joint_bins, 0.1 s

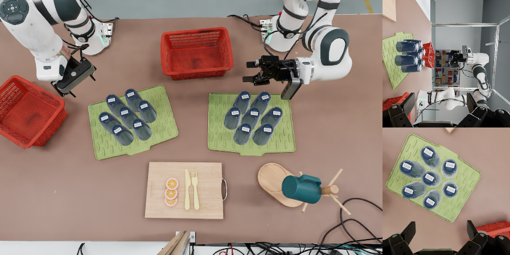R joints 24 -14 -4 -129 -1 116 -26, 450 -362 305, 0 0 -100, 74 -68 0, 90. L joints -12 -5 7 -147 -92 96 52, 413 231 333, 2 -100 -4, 1 -4 100, 90. Camera 891 64 1040, -35 -3 -93, 0 100 -3

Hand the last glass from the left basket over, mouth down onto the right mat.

128 128 128 128 128 128 128 255 128 128 128 128 128 128 128 255
